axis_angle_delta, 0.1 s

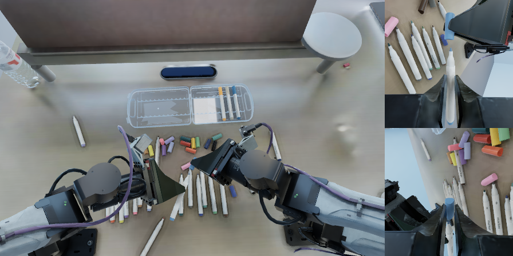R 185 -23 107, 55 67 -50, -24 -44 -86, 11. L 124 29 112, 28 -87 -40, -20 -46 86, 11. Camera 80 4 646, 35 -3 -94, -5 -100 1

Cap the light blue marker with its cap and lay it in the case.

right position: -0.2 0.1 0.1; rotation: 0.07 0.42 0.90 0.5; gripper: 0.0
left gripper: 0.0
